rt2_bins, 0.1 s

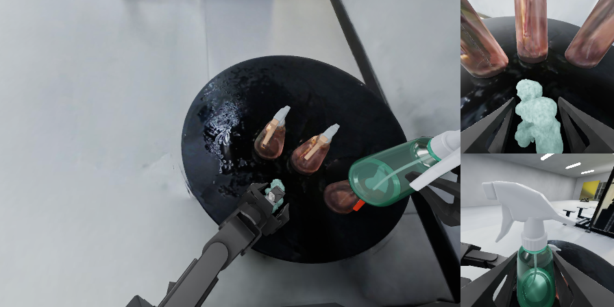R 459 -132 337, 57 82 -6, 82 -57 0, 52. L 495 -23 12, 56 -67 -48, -77 -64 0, 72. Camera 372 117 573, 41 -5 -91, -6 -100 3

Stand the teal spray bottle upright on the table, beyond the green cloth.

0 128 128 128 128 128 128 168 124 132 133 129 128 129 0
